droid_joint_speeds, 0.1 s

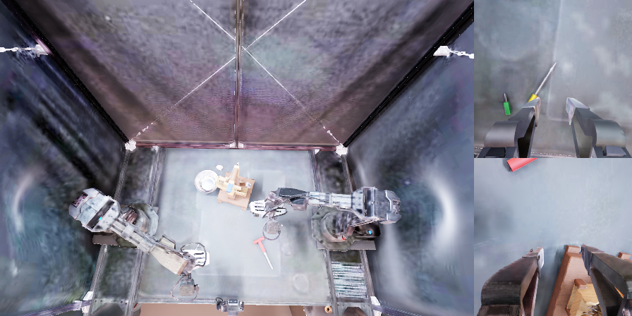R joints -13 -5 31 18 50 -115, 38 -105 109, -18 29 -94, -1 96 29, 37. L joints -28 1 16 10 80 51, -120 165 156, 20 0 -98, 11 -99 2, 30. Camera -165 3 1142, 42 -1 -91, 1 -100 1

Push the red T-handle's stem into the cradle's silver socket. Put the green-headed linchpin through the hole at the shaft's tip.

[-0.02, 0.23, -0.12, 0.27, 0.33, -0.34, 0.42, -0.33, 0.11, 0.15, -0.09, -0.19, -0.54, 0.52]
